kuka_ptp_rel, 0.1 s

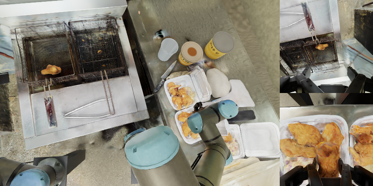R joints 23 -94 137 -137 -91 11, 266 -541 68, 2 -7 -100, 98 22 1, 50. L joints 73 -127 113 -103 -81 -14, 371 313 408, 46 3 -89, 0 100 3, 87. Camera 174 -62 965, 24 -17 -96, -4 -99 16

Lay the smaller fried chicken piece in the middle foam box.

R: PTP_REL {A1 -0.01, A2 0.66, A3 0.15, A4 -0.86, A5 0.00, A6 -0.01}
R: GRIP(49.0)
